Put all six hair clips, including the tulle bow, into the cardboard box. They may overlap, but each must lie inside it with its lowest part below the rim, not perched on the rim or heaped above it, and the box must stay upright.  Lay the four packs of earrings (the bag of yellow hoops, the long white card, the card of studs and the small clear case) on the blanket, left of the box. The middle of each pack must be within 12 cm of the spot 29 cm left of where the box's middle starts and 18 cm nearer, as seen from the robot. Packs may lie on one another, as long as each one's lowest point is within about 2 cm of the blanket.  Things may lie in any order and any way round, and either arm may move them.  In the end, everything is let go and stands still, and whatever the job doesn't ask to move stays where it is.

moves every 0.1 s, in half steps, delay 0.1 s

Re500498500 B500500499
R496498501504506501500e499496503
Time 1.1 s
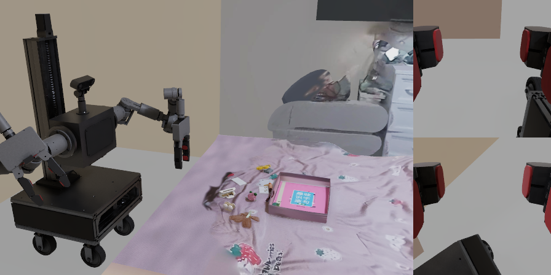C521 R342710627555582485427539444106e258671607 L465764830501600499465499406106e448700877 E500521

R492494503511512501500e498490505 L499500496
R491490503518518502500e496484508
R489486504520524504500e495476510
R486482503525530504500e494470515
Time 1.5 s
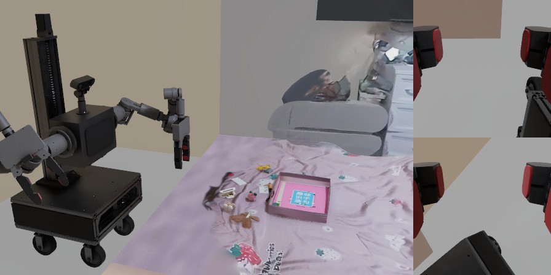C521 R340708628552584487421542456106e258669608 L465764830501600499465499406106e448700877 E500521

R484478503527536505500e497466516
R484474501530542507500e500460517
R485472499532546506500e500456519
R487470498532552508500e503452520
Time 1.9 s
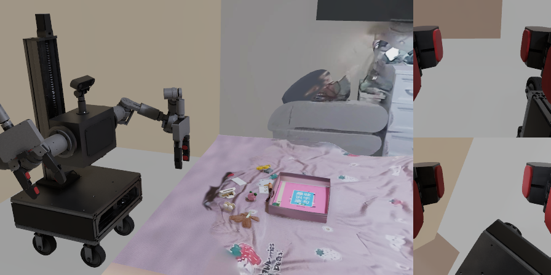C521 R336702628545589492411545494106e257659612 L465764830501600499465499406106e448700877 E500521

R489466498533556510500e508446523
R492464494535560509500e514442523
R495464491533564510500e519442523
R499462492532568512500e526438525
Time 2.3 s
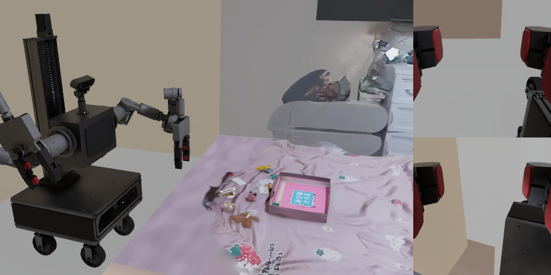C521 R335694627537593496417534543106e260648617 L465764830501600499465499406106e448700877 E500521

R505462490530570513500e534436524
R508464487528572514500e538438525
R512466485526574514500e545440525
R516468484524576515500e551442525
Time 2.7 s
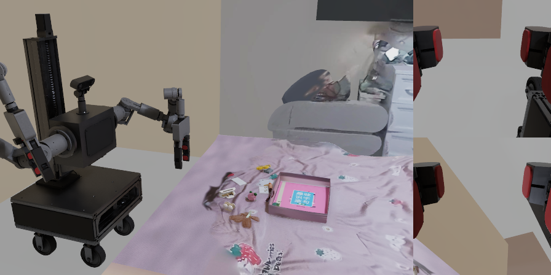C521 R336687625528596499444517581106e266636622 L465764830501600499465499406106e448700877 E500521

R518472483522576514500e555446523
R520474485517574513500e558452522
R525476485515572514500e565454522
R526480485513572514500e569458523
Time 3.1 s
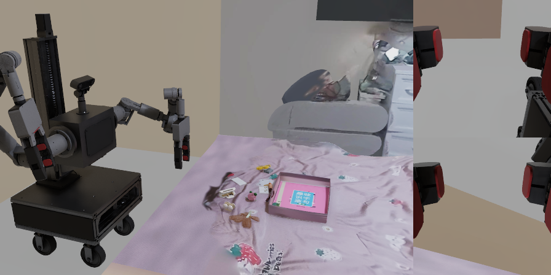C521 R340680622518598501495500600106e278625627 L465764830501600499465499406106e448700877 E500521

R529484486511570513500e569464521
R530486488508566512500e569472521
R528490490506562511500e568476519
R526494491504558511500e565482518
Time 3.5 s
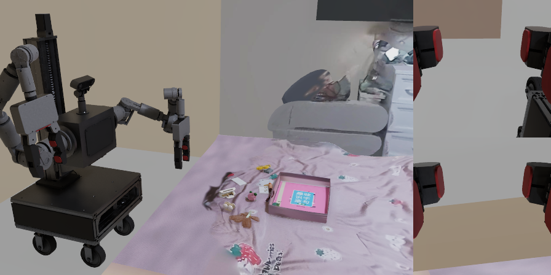C521 R347676619509600502550494587106e294617632 L465764830501600499465499406106e448700877 E500521

R527496493501554510500e563486518
R527498493501548508500e558490516
R524498496501544508500e553492513
R520500497500538506500e549496513
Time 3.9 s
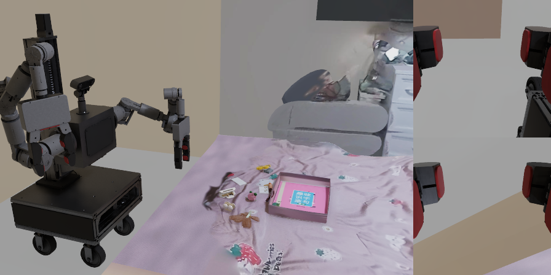C521 R352675618504600500575497566106e305615635 L465764830501600499465499406106e448700877 E500521

R518502496499532504500e537498510
R514502497501524504500e530500509
R510502499501518502500e521500505
R506502500499510503500e510500503
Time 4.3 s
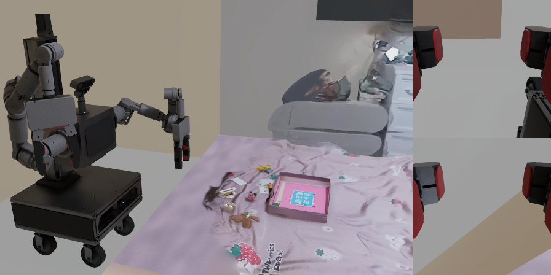C521 R356676617500600500588500547106e313614637 L465764830501600499465499406106e448700877 E500521

Re504500501
hold
hold
hold
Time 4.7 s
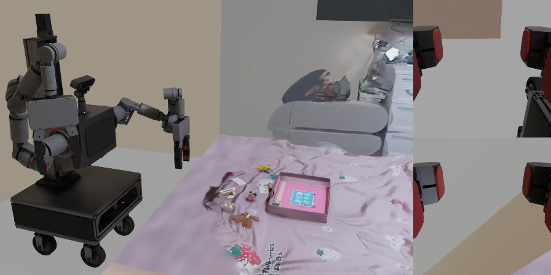C521 R356675617499600500589501546106e316612639 L465764830501600499465499406106e447699877 E500521

hold
R497458499
R494430500504502499500
R504428501499500496500e533440546
R506428500
R503446501 L502506499
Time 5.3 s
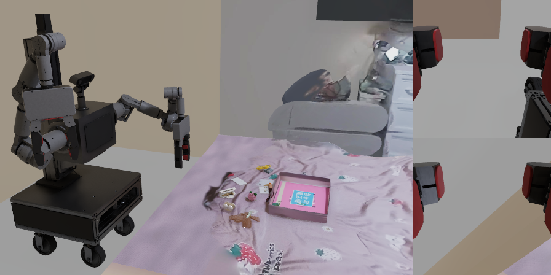C521 R355663617501600500589499545106e320603646 L465762830501600498465499406106e446697878 E500521

R501438502497500499500 L500510500
R500448500500500500500 L498512501
R501434502497498499500e528448514 L498514501
R502448499501500502500e532454506 L500516500
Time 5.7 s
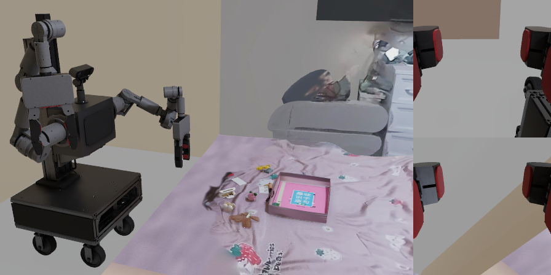C521 R355652617501600500590499545106e323593648 L465761830501600498465499406106e444693880 E500521

R503436503497498499500e527450510 L500516500
R503450503503498501500 L498516501
R500438500499500498500 L499516503
R502452499503500503500 L500518500
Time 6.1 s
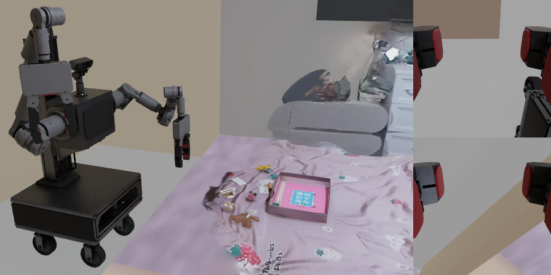C521 R356641617501600499589499545106e326583649 L465761830501600498465499406106e441689882 E500521

R500438500497500497500e508448504 L500516500
R500450500503500503500 L498516501
R500474500504500505500 L499518503
R503494501 L500520500
